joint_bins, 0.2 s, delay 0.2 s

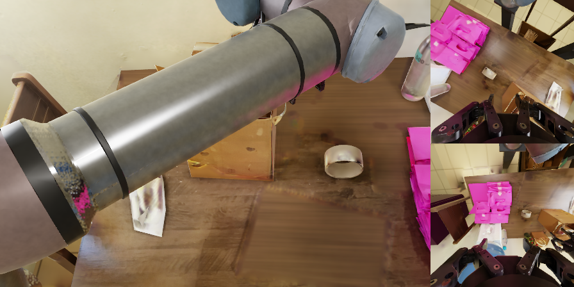R joints 44 -126 110 -94 -70 -40, 378 -373 431, 48 1 -88, 1 100 2, 87. L joints 42 -73 80 -97 -91 -78, 509 -57 267, 0 0 -100, -51 86 0, 56. Camera 4 9 814, 57 13 -81, 8 -99 -10

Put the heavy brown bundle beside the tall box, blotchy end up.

128 128 128 128 128 128 254 137 121 138 126 128 166 163
